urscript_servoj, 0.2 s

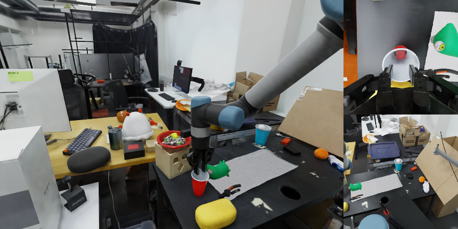R joints -181 -48 99 -136 -89 9, 609 127 129, -10 2 -99, -18 -98 0, 30. Camera 253 596 579, 71 -61 -34, -65 -76 1
servoj([-3.1607, -0.8326, 1.7274, -2.3650, -1.5540, 0.1562])
rq_move(165)

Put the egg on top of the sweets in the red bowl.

servoj([-3.2105, -0.9024, 1.7392, -2.3085, -1.5583, 0.1210])
